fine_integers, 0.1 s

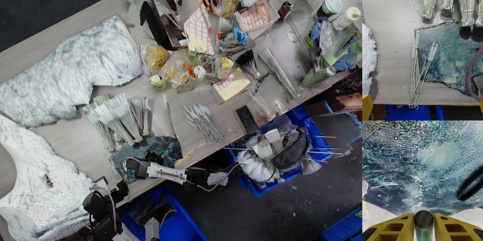R 290 51 76, 9 -29 -95, 90 43 -4, 16. L 273 281 297, 45 1 -89, 1 -100 0, 94. Camera 286 -95 1341, 10 -5 -99, -49 -87 0
28988,5059,7552,15331,24516,-2932,1572,27337,28065,29736,-30530,-221,-7198,9400

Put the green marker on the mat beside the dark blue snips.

25098,9778,7829,14997,25136,-1954,0,27348,28050,29737,-30529,-193,-7220,9400
